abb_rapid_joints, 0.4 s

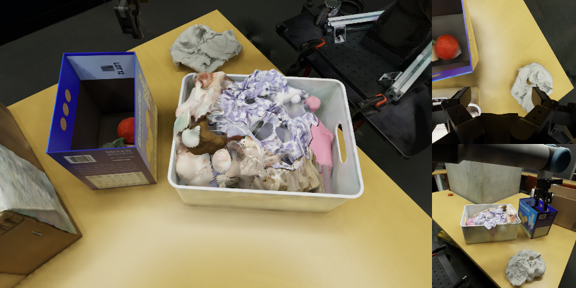R joints -213 -52 57 -94 -101 13, 675 -334 288, -12 -15 -98, -70 -69 19, 85. Camera 893 143 686, -30 -34 -89, -74 67 -1
MoveAbsJ [-213.0,-52.0,56.8,-93.5,-100.9,12.7], vmax, fine, tool0;
g_MoveTo 84.7;

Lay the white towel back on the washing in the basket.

MoveAbsJ [-214.3,-54.2,59.8,-91.7,-103.4,18.4], vmax, fine, tool0;
